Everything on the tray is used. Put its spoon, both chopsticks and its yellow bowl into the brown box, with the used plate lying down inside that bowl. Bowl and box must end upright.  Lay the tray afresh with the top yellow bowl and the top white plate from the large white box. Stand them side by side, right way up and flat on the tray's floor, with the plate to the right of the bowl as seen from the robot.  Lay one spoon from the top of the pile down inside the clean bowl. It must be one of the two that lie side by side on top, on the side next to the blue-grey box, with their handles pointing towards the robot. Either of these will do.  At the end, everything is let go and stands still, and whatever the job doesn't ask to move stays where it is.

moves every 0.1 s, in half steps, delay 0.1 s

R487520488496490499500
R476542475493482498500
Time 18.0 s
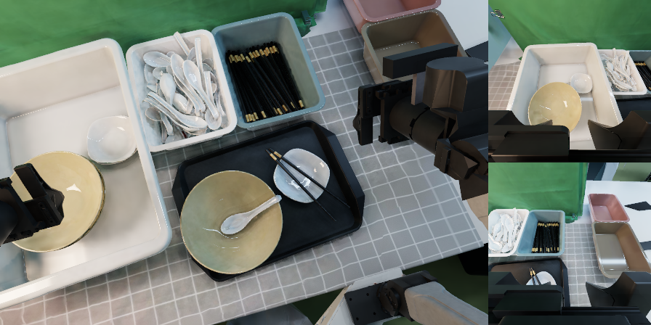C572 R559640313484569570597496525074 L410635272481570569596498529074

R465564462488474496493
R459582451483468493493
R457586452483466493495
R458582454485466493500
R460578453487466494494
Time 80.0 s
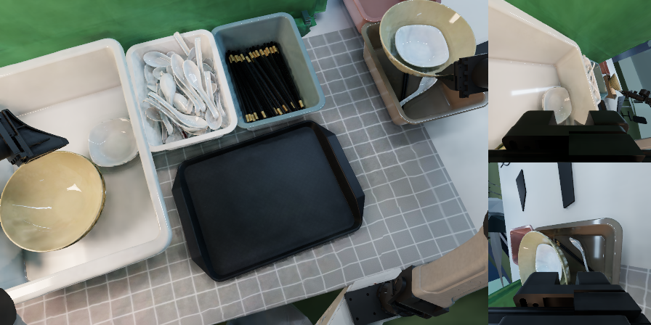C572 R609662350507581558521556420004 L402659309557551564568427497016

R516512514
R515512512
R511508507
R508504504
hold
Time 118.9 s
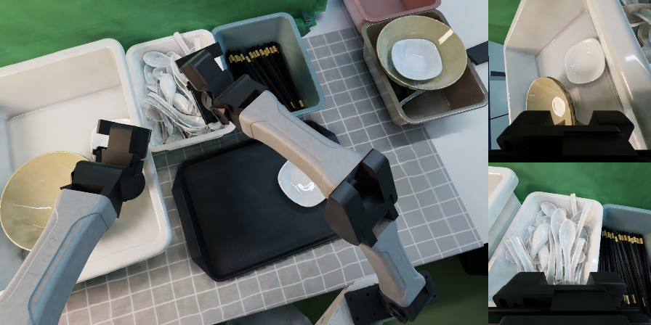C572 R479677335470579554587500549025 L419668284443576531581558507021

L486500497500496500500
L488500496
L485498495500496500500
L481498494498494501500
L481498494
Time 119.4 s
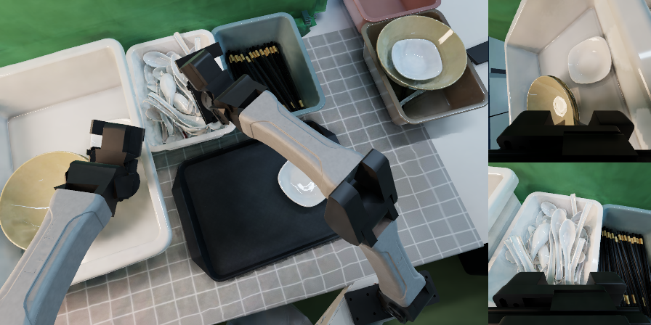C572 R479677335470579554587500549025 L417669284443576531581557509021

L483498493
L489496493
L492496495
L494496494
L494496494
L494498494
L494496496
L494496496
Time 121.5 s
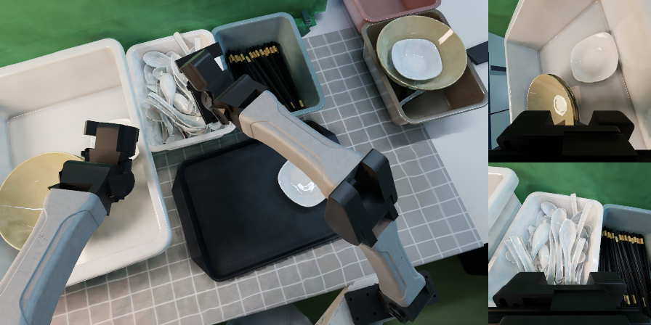C572 R479677335470579554587500549025 L415669283442576528581558510021

R500498500500500500475 L492512501
R500498500500500500489 L487520500
R500500500500500500490 L485528501
R501500502500500500490 L485534501
R501498502500500500490 L490534502
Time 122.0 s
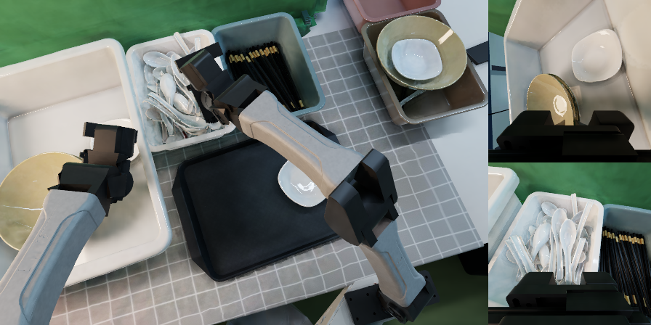C572 R479677335469579554587501549011 L413670283441576528580559509021

R502484499 L495528504
R503470497 L498520505
R504456492 L503514508
R505448490 L505512507
R511440483 L509516507503500497490
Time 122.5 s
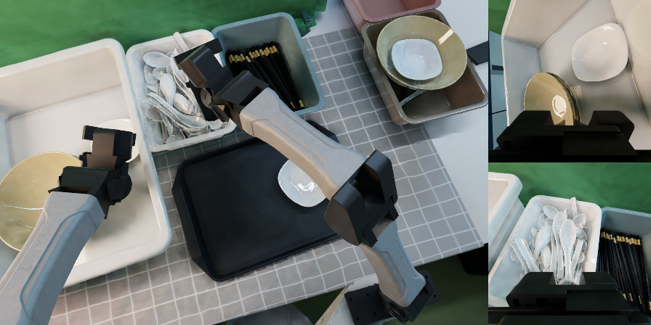C572 R479672335469579554587501549011 L412673282441576528580559509021

R514434480 L515518507503500497490
R528432477499502498490 L513516506503500497487
R538424476499502498490 L514514503501500497491
R554428478497504499490 L511512502
R566428483497504499490 L512508504
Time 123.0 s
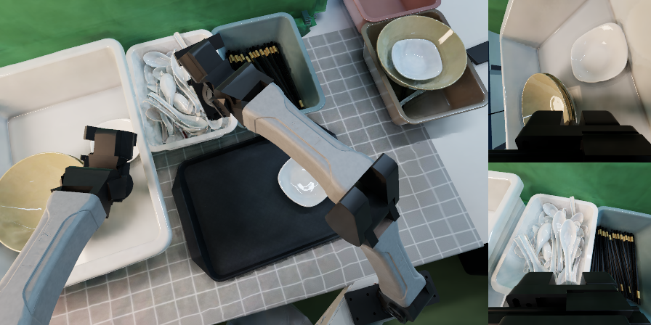C572 R483668331473582550587499549011 L412674283441576528580559510003

R574438488498504501490 L510488503
R585456493495504498490 L510466503
R586474492492504495490 L507446502
R581482490492502495490 L508426504
R577486485490500495490 L508414504
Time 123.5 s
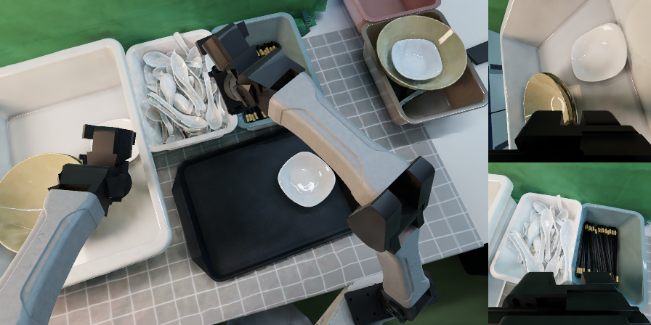C572 R496662331477585548589499546011 L412670283442577527581558510004

R577480483490500495490 L508408499
R576472485492500496490 L510404492
R574472486495502498490 L512404487
R557472486 L512422487
R548474487497500499490 L512428485
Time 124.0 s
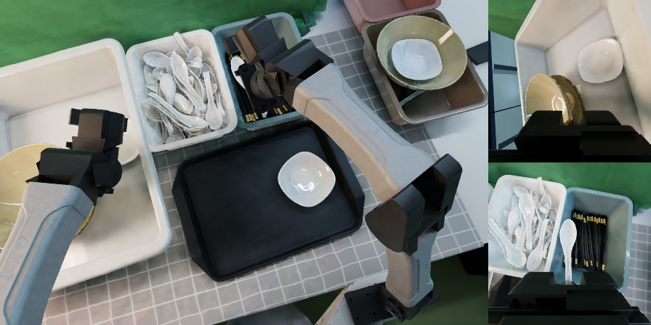C572 R510663330482589542590498544011 L413658284442577527581558510004

R540476488498498501490 L509432484
R539478486496498501490 L510430486
R540478488496500501490 L509432490506502500496
R533476490 L510446492507502502496
R526476489 L507452491507502502496
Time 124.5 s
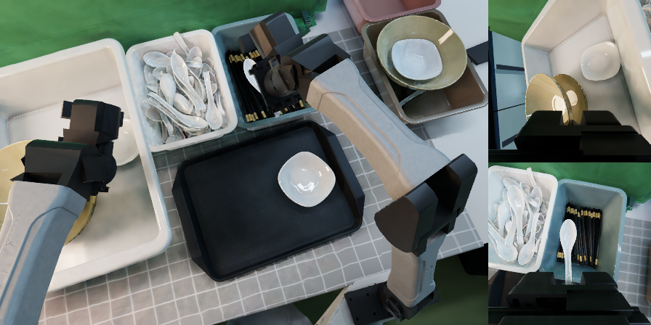C572 R515663330483591538590498544011 L414651282442577526581558509004

R521476488501500502490 L508454493507502502496
R521476488 L509448495507500502496
R523474492 L508444497509500501496
R525474493503502501490 L508448497509502501496
R523474492 L507460495505502502496
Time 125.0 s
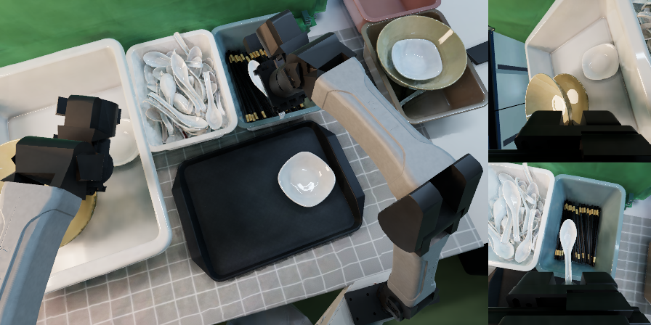C572 R518663329484592537590498544011 L415647282442577526581557510004

R518476491 L506468494
R514476493 L505470496
R512474493 L506472498507500502496
R512474493 L504474501507500502496
R512474493 L504476501507500502496
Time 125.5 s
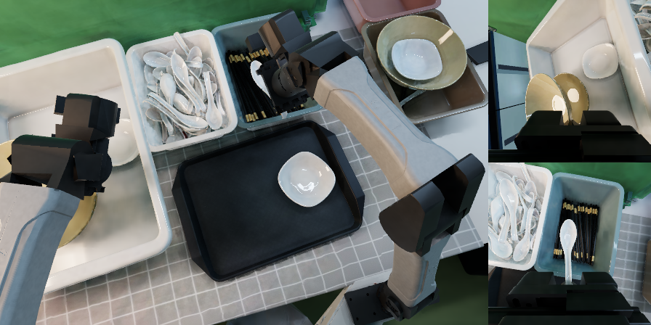C572 R519663329484592536590498544011 L416645281442577526581557509004

R511478494 L500482500
R506486498 L497486497
L494488496
R499506503 L495490498
R498508501 L496490499
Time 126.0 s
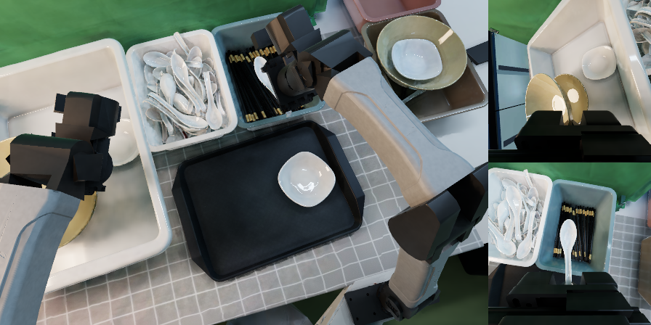C572 R520659328483591539590498543011 L416644281442577527581557510004

R498508501 L496490499
R498508501 L497492499
R497506503
R497506503
R497504503
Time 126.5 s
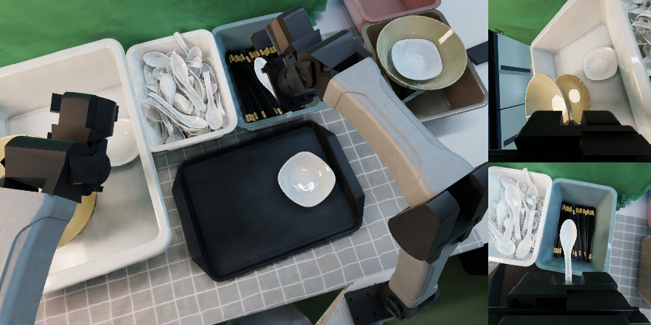C572 R521659328483591538590498543011 L416642281442576528581558511004

R497504503
R497504503
R497504503
R497504503
R499504503
R499504503
R499504503
R498504501
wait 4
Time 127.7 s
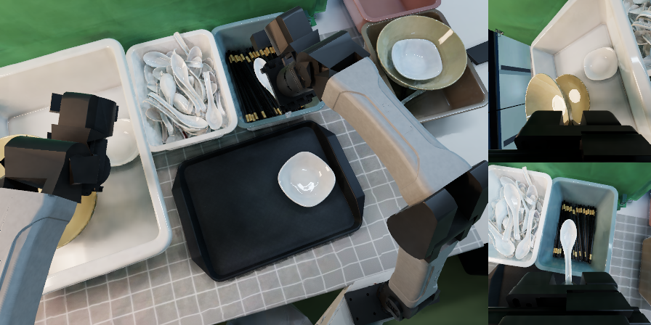C572 R520660328483591538590498543011 L416642281442576528581558511004

L518482496504502499496
L533460490506502498496
L555452482508514499496
L570456477506526500496
L572478470501538502496
L567494467497546503496
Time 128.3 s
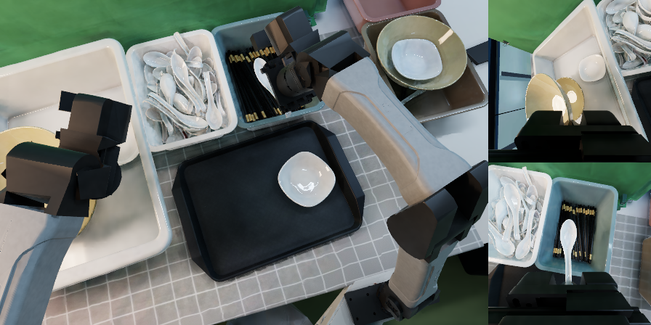C572 R520660328483591538590498543011 L425635280445575538582556507004

L563508473494550506496
L566514483496554506496
L574514492499556503496
L579514495500558500496
L580512497500560500496
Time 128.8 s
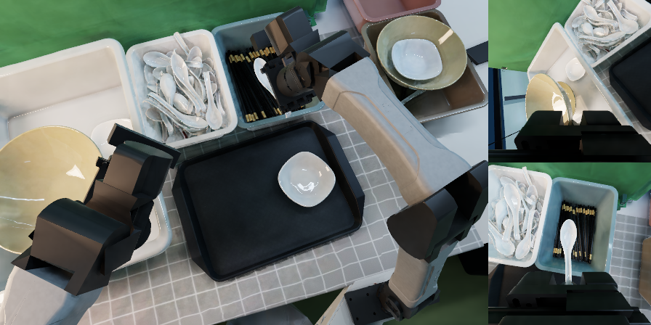C572 R520660328483591538590498543011 L439634272458573553577560478004

L582512496500560500496
L583512493500560500496
L585514493500560500496
L585514493500560500496
L587512494499562498496
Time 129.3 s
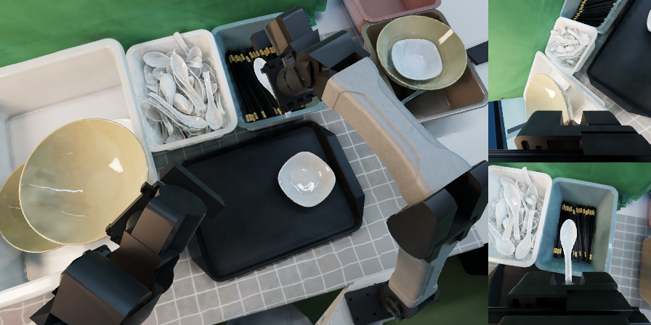C572 R520660328483591538590498543011 L452634268475573564565561455004

L587512494499562498496
L589510493501562497496
L593510492501562497496
L595510491501562497496
L597510491503562497496
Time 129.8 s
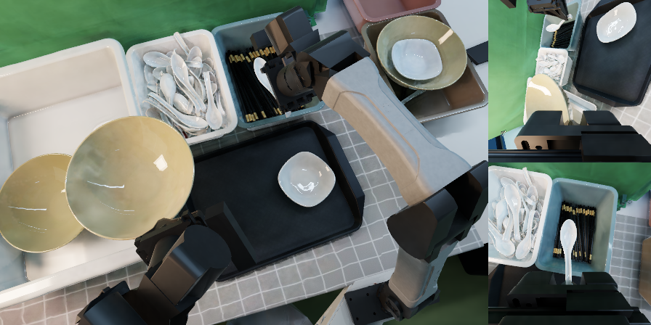C572 R520660328483591538590498543011 L467635264499574568542562433004

L596510489503564497496
L598512488505564496496
L600512487504564494496
L595532491504558494496
L589552493504550492496
